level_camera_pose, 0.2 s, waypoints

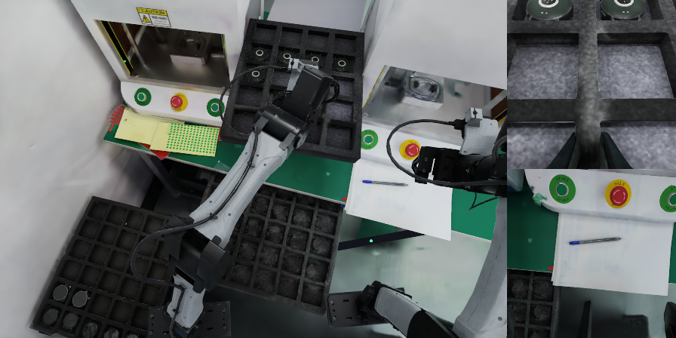R 367 549 232, 6 89 45, 99 1 -17, 98. L 91 590 430, 13 64 76, 98 1 -17, 14. Camera 864, -1 92 39, 100 2 0
R592637308506589545599501483098 L523647357513564576598501483014

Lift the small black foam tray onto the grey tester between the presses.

L524646362515562577598500481000
